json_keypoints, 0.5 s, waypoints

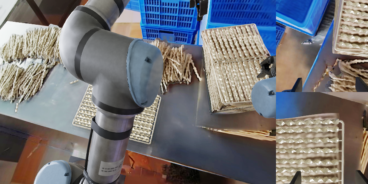R 433 -300 168, 9 -1 -100, -97 -24 -9, 87. L 732 -39 212, -1 -10 -99, -91 -41 5, 88. Camera 73 0 757, 41 20 -89, 22 -97 -11
{"right": {"points": [421.4, -298.7, 287.4, 484.5, -286.9, 172.7, 380.9, -312.5, 163.1]}, "left": {"points": [733.3, -27.4, 331.1, 682.5, -61.3, 214.6, 780.7, -17.7, 208.8]}}

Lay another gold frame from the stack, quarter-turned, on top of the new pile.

{"right": {"points": [421.4, -298.7, 287.3, 484.5, -287.0, 172.7, 381.0, -312.4, 163.1]}, "left": {"points": [716.6, -165.5, 293.0, 661.5, -190.6, 176.2, 765.7, -164.1, 171.0]}}
